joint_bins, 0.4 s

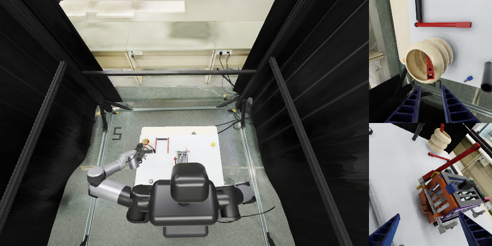R joints -16 -46 100 -92 101 52 1, 157 -43 95, 61 73 -32, 73 -35 58, 85. L joints -43 84 -75 -114 25 37 99, 390 345 168, 51 -4 -86, -86 0 -51, 32. Camera 40 -1 1440, 42 -1 -91, -2 -100 1

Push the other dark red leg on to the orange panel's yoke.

128 128 128 128 128 128 128 210 130 124 129 134 123 125 126 79
